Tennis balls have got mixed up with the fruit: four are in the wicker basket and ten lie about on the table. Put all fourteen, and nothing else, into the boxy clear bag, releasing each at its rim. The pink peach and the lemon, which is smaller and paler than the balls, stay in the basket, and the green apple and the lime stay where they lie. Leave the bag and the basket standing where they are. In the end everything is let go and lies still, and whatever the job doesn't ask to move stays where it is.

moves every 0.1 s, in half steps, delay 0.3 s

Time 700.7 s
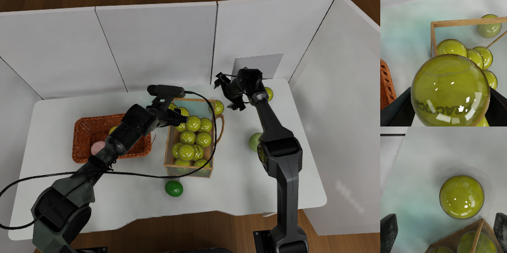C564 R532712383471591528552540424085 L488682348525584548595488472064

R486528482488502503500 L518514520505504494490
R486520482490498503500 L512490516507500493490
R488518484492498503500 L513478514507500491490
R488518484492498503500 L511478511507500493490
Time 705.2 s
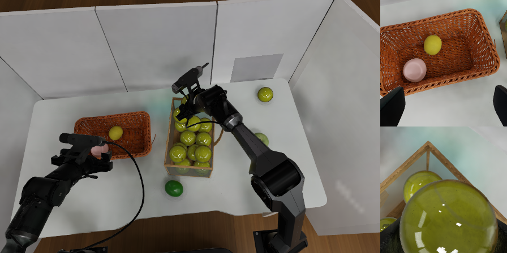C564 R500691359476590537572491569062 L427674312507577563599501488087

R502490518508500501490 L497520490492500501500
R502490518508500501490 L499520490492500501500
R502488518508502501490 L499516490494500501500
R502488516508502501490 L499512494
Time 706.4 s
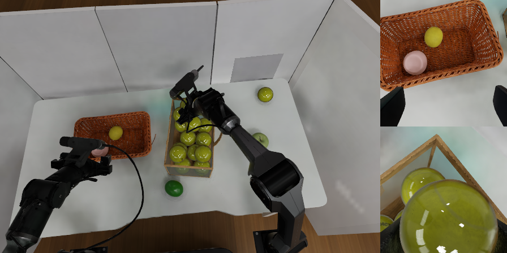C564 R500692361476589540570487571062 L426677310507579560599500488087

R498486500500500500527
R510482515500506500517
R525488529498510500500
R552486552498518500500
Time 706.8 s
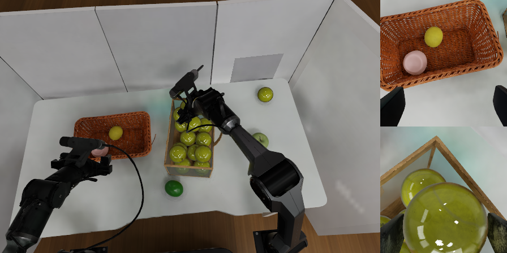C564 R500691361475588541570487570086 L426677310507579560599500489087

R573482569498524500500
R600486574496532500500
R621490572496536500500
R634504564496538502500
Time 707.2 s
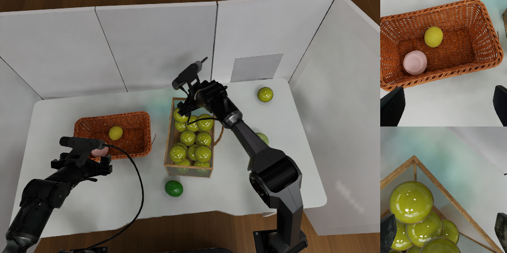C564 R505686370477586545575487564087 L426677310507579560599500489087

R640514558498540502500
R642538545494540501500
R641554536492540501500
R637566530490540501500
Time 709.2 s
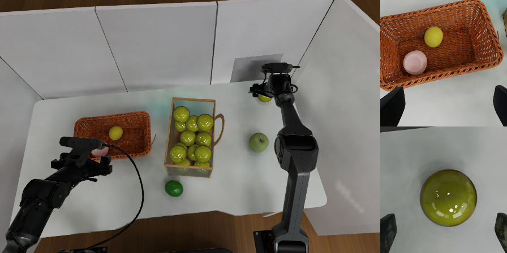C564 R582720394509592539600493494087 L426677310507579560599500489087

R502500496
hold
hold
hold
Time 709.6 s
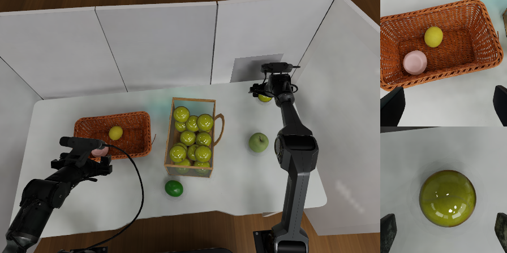C564 R582720394509592539600492494087 L426677310507579560599500489087

hold
R503522508
R506542519498498502500
R507560527
R507568527
R501556522500498502491
R498540518500498502491
R497524510500498502467
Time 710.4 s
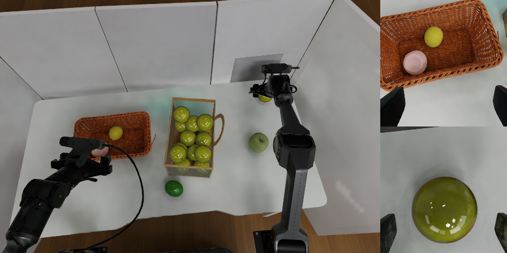C564 R584728398510592538599492494087 L426677310507579560599500489087

R495514506500498502471
R475488503502494502485
R457464503506490501488
R428432500510484501488
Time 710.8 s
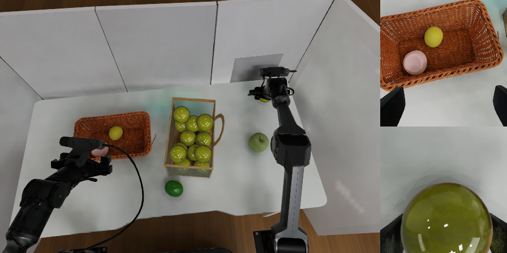C564 R585733399510592537599492494063 L426677310507579560599500489087

R403400499514478502488
R378374496516472500490
R364364488516468500490
R356366475514464502490
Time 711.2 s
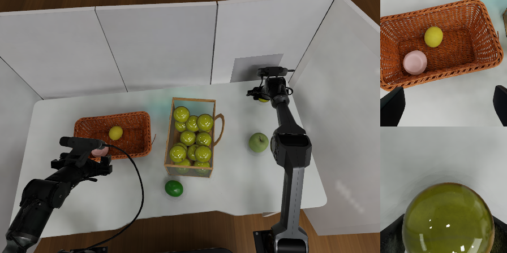C564 R578727397508592538600491499063 L426677310507579560599500489087

R353374465510462501490
R348376458508460501490
R346376454508460501490
R345384444508458501490
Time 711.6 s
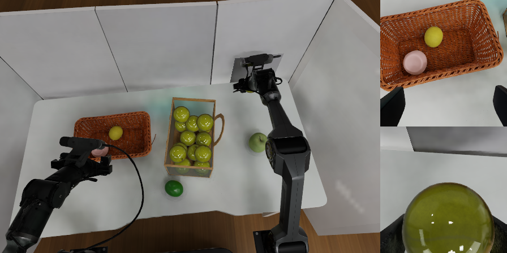C564 R557705395501588547598490517063 L426677310507579560599500489087

R343392434506456501490
R342410419502454500490
R344426407498454500490
R350458386494452497490
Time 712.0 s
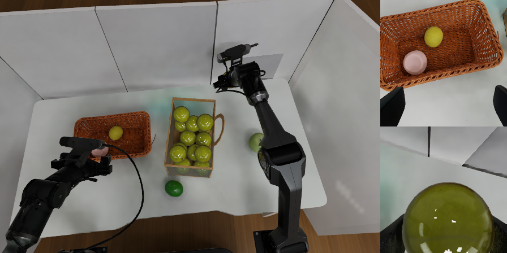C564 R533687387491587548592488538063 L426677310507579560599500489087

R356484371490452497490
R373514361493454495490
R388536356492456497490
R425556368494464497490
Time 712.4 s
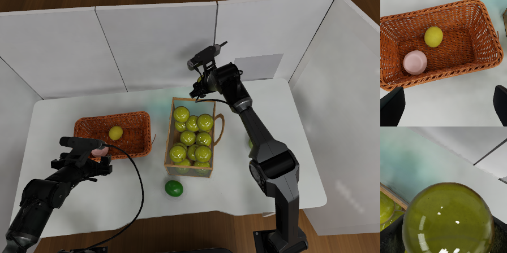C564 R509679371481589542579488560063 L426677310507579560599500489087

R455566384494472497490
R486556428498484500490
R502540468500494500490
R501516494
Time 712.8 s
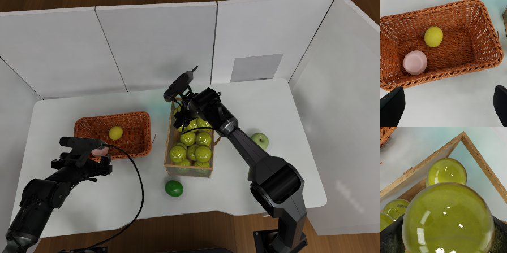C564 R497688347478592531564489576063 L426677310507579560599500489087

R494498501504500504490
R493490505503500506490
R493488505504500504490
R493490505504498504490
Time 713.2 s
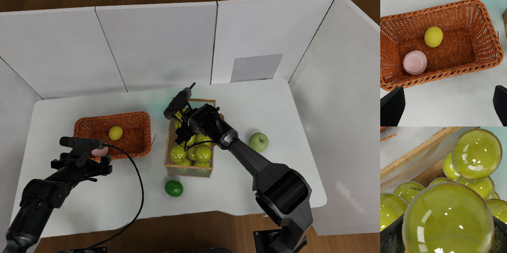C564 R498695342479593529562490578063 L426677310507579560599500489087

R492490503504498504490
R492490503
R494494501
R496498500
hold
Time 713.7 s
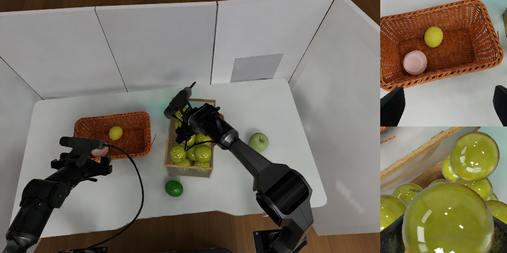C564 R498694343478593530562489578063 L426677310507579560599500489087

hold
hold
hold
R500492500500500500526
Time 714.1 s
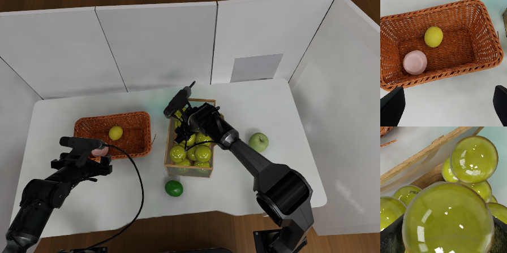C564 R498693343478593531562489578063 L426677310507579560599500489087

R498486502500500500526
R497470494502502502517
R496460483500502504500
R502426462501504508500
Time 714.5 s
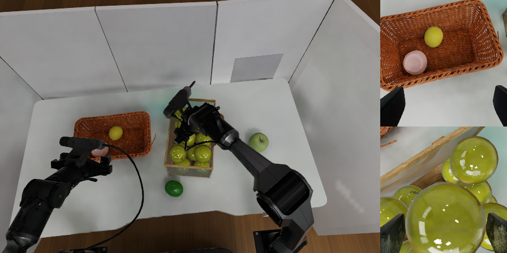C564 R497693344477592531562489578078 L426677310507579560599500489087

R510396445503506510500
R552394434504518515500
R591408428502526514500
R624448434502536516500
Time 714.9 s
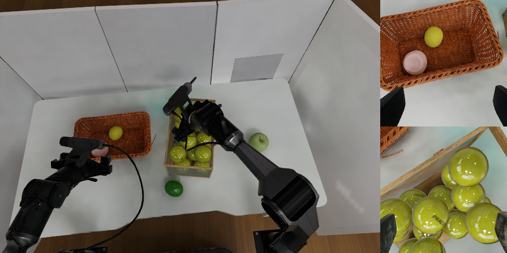C564 R497681340473590535563489577088 L426677310507579560599500489087

R645480444504544517500
R652516455504550517500
R653536465504552515500
R644556472505550511500
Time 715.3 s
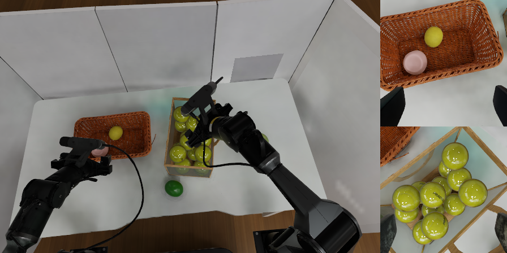C564 R514666328469584544576494564088 L426677310507579560599500489087

R634566475503548506500
R600558485502536502500
R575544493500528502500
R542524501500516500500
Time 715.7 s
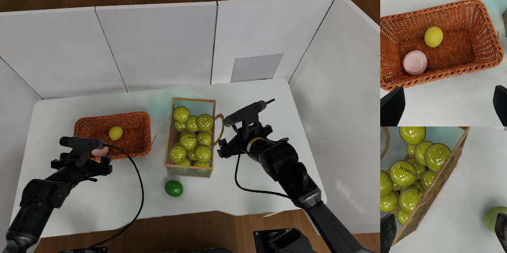C564 R538673322477581554592500539088 L426677310507579560599500489087

R520514502500508498500
R508508501
R506508501
R504508498
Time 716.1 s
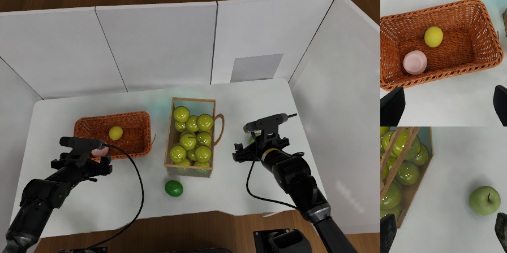C564 R547677321482580557596501529088 L426677310507579560599500489087

R504510498
R504508500
R502506500
hold
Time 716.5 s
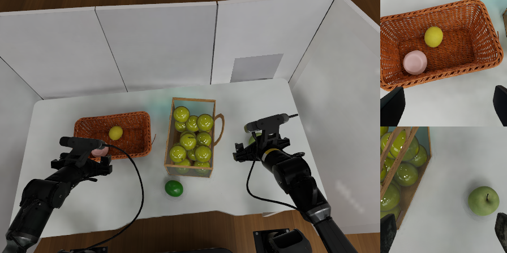C564 R548677321483580558596500528088 L426677310507579560599500489087

hold
hold
hold
hold
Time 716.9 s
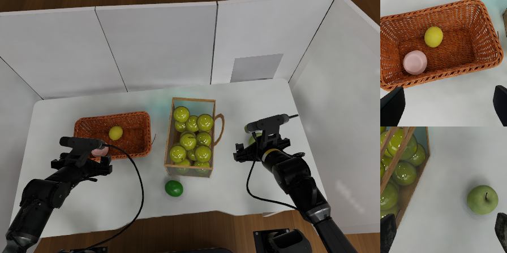C564 R548678320483580558596500528088 L426677310507579560599500489087

hold
hold
hold
hold
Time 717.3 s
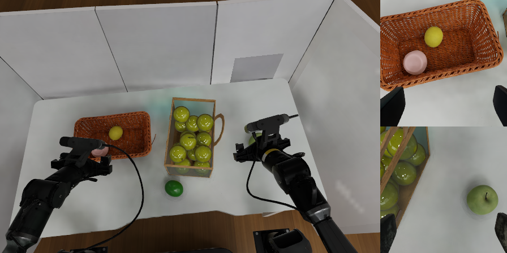C564 R548678321483580558596500528088 L426677310507580560599500489087

hold
hold
hold
hold
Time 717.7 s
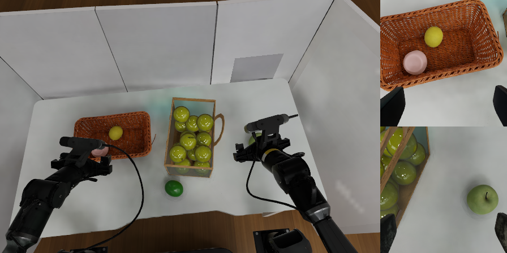C564 R548678321483580557596500528088 L426677310507580560599500489087

done
